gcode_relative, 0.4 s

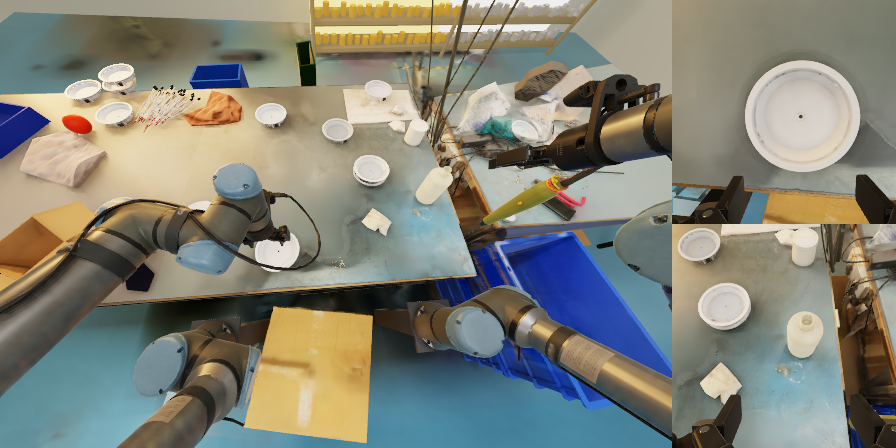R 370 -452 420, 48 -2 -88, -2 -100 1, 87. L 289 181 164, -5 8 -100, 4 -100 -8, 88. Camera 89 7 757, 40 -8 -91, -8 -100 5

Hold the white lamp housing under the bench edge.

T2 G91 G1 X25.0 Y-52.0 Z-52.3 A14.9 B0.9 C4.3 S87.6
